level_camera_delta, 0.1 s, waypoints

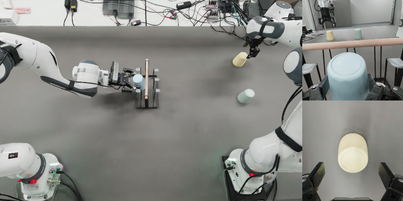R 631 920 746, 0 100 0, 2 0 -100, 85. L -47 910 514, 96 27 2, 2 1 -100, 68. Camera 1029, 2 92 40, 100 -2 0

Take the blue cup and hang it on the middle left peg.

R500505499500501500501 L493503497498500505513
